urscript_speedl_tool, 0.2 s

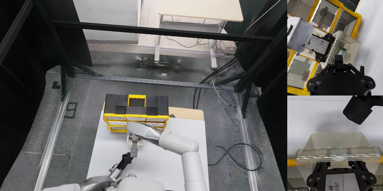R -26 1276 364, -1 100 6, -100 -1 2, 33. L -45 1249 271, 59 -3 80, 40 88 -27, 0. Camera 1346, 2 87 49, 100 -2 0

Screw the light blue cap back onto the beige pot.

speedl(in_tool([0.000, -0.003, 0.015, 0.00, 0.00, 0.00]), a=5) # right
rq_move(253) # right
speedl(in_tool([0.000, 0.000, 0.000, 0.00, 0.00, 0.00]), a=5) # left
rq_move(253) # left
